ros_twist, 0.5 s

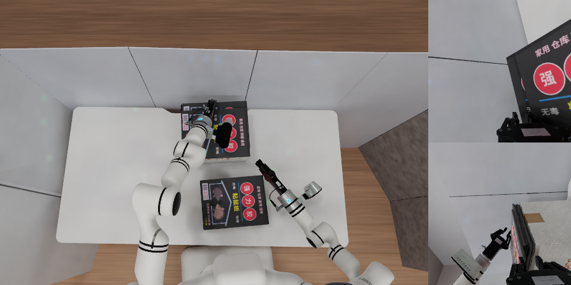R 404 -105 230, 79 61 0, 0 0 -100, 25. L 630 59 248, 72 -23 -66, -63 18 -75, 19. Camera 184 62 1372, 26 0 -97, -2 -100 0

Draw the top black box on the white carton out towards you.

right_twist: {linear: {x: 0.000, y: 0.000, z: 0.000}, angular: {x: 0.00, y: 0.00, z: 0.00}}
right_gripper: {position: 0.025}
left_twist: {linear: {x: -0.097, y: 0.018, z: 0.039}, angular: {x: 0.01, y: -0.02, z: -0.02}}
left_gripper: {position: 0.026}
